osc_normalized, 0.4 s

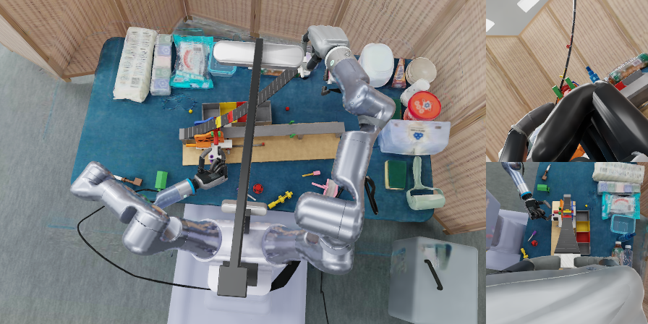R 437 -117 543, -7 49 -87, 99 15 0, 16, tips -10 102 113, -23 124 133, -28 81 85, -45 82 78, -63 85 73. L 313 124 145, 98 1 21, 13 -81 -57, 29, tips -4 92 121, 14 122 147, 16 84 79, 34 89 74, 51 87 66. Camera -70 -10 1304, 29 3 -96, 9 -100 0

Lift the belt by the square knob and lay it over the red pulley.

[0.031, -0.203, -0.192, -0.001, 0.000, 0.000, 1.00, 0.000, 0.000, 0.000, 0.000, 0.000, 0.000, 0.000, 0.000, 0.000, 0.000, 0.000, 0.000, 0.000, 0.000, 0.000, 0.002, -0.002, 0.001, 0.001, -0.001, 0.000, 0.33, 0.000, 0.000, 0.000, 0.000, 0.000, 0.000, 0.000, 0.000, 0.000, 0.000, 0.000, 0.000, 0.000, 0.000, 0.000]
